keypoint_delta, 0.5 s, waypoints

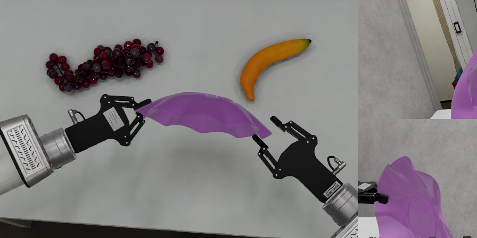R 143 722 212, -68 1 73, 70 -27 66, 35. L -50 721 256, 89 1 45, 43 28 -86, 4. Camera 984, 0 95 31, 100 0 0

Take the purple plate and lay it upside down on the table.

R492499511504499503498501497 L500500500498499504502501496
